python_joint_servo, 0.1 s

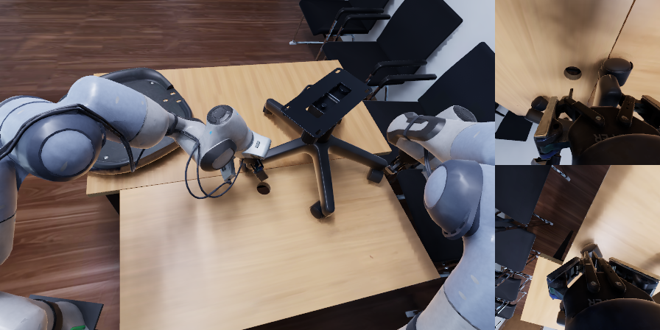R joints 0 31 -18 -108 21 141 -76, 625 -569 83, 9 4 -99, -71 70 -4, 14. L joints -7 46 -33 -104 17 166 20, 561 -97 61, 15 -44 -89, 89 45 -7, 88. Camera 13 -8 912, 54 -4 -84, 11 -99 12
right.servo_j([0.000, 0.538, -0.310, -1.894, 0.370, 2.462, -1.335])
right.gripper.move(0.014)
left.servo_j([-0.125, 0.807, -0.577, -1.815, 0.296, 2.901, 0.350])
left.gripper.move(0.088)

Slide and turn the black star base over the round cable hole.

right.servo_j([-0.094, 0.594, -0.253, -1.817, 0.395, 2.393, -1.554])
left.servo_j([-0.107, 0.800, -0.585, -1.817, 0.287, 2.864, 0.349])
